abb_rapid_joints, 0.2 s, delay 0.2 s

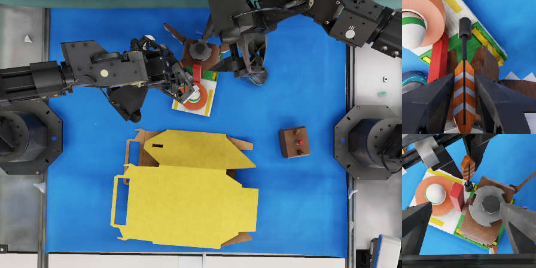R joints -35 6 11 38 49 -66, 184 -27 203, -13 62 -77, 98 22 1, 64. L joints 17 9 15 12 48 148, 166 51 125, 24 -24 -94, 73 68 1, 17. Camera 3 -3 722, 2 0 -100, 2 -100 0
T_ROB_R: MoveAbsJ [-34.5,5.8,11.4,37.9,49.3,-66.0], vmax, fine, tool0;
T_ROB_R: g_MoveTo 63.6;
T_ROB_L: MoveAbsJ [16.7,9.4,14.7,12.1,47.7,147.5], vmax, fine, tool0;
T_ROB_L: g_MoveTo 16.9;

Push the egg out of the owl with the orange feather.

T_ROB_R: MoveAbsJ [-34.9,6.3,11.4,38.4,49.4,-65.9], vmax, fine, tool0;
T_ROB_R: g_MoveTo 63.7;
T_ROB_L: MoveAbsJ [15.7,10.7,15.8,10.6,46.0,147.3], vmax, fine, tool0;
T_ROB_L: g_MoveTo 0.0;
